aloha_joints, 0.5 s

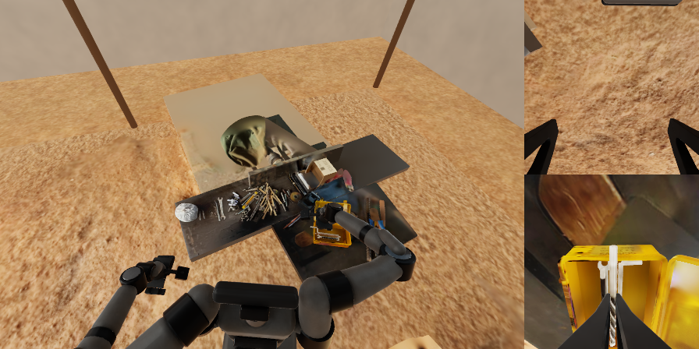R joints -70 60 -80 -101 8 34 -58, 413 -271 80, -2 1 -100, 99 -10 -2, 4. L joints -93 132 -110 -133 -20 -3 -64, 125 370 140, 1 0 -100, -100 0 -1, 89. Camera -117 -14 1102, 64 3 -77, 6 -100 1
[-1.629, 2.295, -1.925, -2.330, -0.351, -0.054, -1.122, 0.99, -1.217, 1.051, -1.404, -1.764, 0.143, 0.591, -1.011, 0.05]

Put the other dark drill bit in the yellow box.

[-1.629, 2.295, -1.925, -2.330, -0.351, -0.054, -1.122, 0.99, -1.175, 1.112, -1.411, -1.695, 0.103, 0.460, -0.986, 0.00]
